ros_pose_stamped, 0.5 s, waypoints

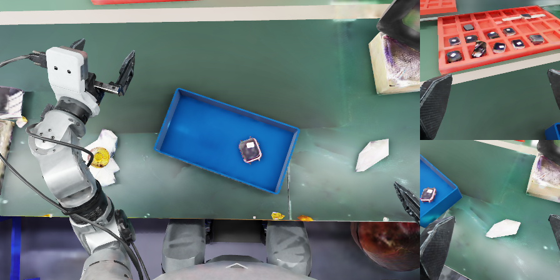R 175 -273 184, 75 36 -56, 41 -91 -4, 82. L 372 209 169, 92 -27 -30, -28 -96 2, 82. Camera 148 7 700, 14 6 -99, 1 -100 -6
right_pose: {position: {x: 0.1750, y: -0.2728, z: 0.1835}, orientation: {x: -0.865, y: -0.175, z: -0.455, w: 0.116}}
right_gripper: {position: 0.0822}
left_pose: {position: {x: 0.3718, y: 0.2089, z: 0.1691}, orientation: {x: 0.798, y: -0.107, z: 0.586, w: 0.089}}
left_gripper: {position: 0.0822}

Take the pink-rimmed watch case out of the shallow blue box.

right_pose: {position: {x: 0.2433, y: -0.1410, z: 0.1459}, orientation: {x: -0.770, y: -0.398, z: -0.405, w: 0.290}}
